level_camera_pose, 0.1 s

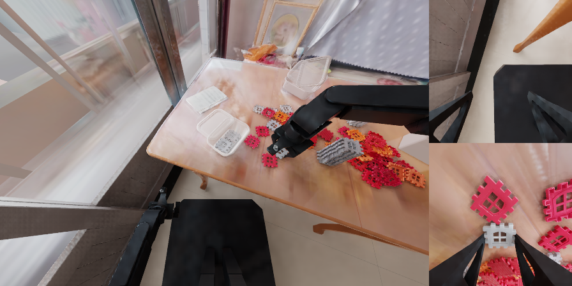R 253 406 207, 2 100 -2, -52 2 86, 52. L -241 716 33, 0 95 30, 100 0 -1, 99. Base. Camera 422, 0 86 50, 100 0 0
R563602302502600498448502586052 L440679258500595530600500499099 B500500500

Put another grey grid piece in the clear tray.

R563592303501600499442502582045
